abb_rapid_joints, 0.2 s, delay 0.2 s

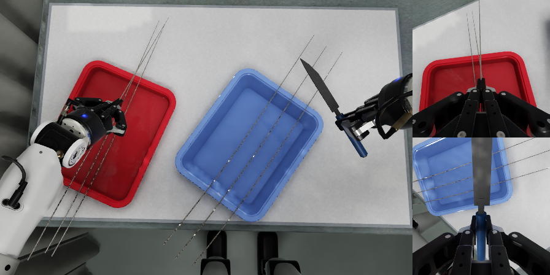R joints -73 -37 81 -90 -4 9 71, 415 -141 231, -2 29 -96, 63 -74 -24, 15. L joints -35 49 -54 -73 -35 -11 -30, 476 326 100, 58 -27 -77, -48 -87 -6, 3. Camera 290 113 837, 15 1 -99, 2 -100 -1
T_ROB_R: MoveAbsJ [-73.0,-37.2,81.1,-90.1,-4.5,8.9,70.9], vmax, fine, tool0;
T_ROB_R: g_MoveTo 15.4;
T_ROB_L: MoveAbsJ [-34.7,48.8,-53.6,-73.2,-35.2,-10.7,-29.5], vmax, fine, tool0;
T_ROB_L: g_MoveTo 2.8;

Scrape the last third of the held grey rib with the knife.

T_ROB_R: MoveAbsJ [-73.8,-36.4,82.0,-98.6,-1.1,16.8,69.2], vmax, fine, tool0;
T_ROB_R: g_MoveTo 0.0;
T_ROB_L: MoveAbsJ [-35.2,41.8,-52.0,-54.0,-40.3,-16.2,-21.1], vmax, fine, tool0;
T_ROB_L: g_MoveTo 0.0;
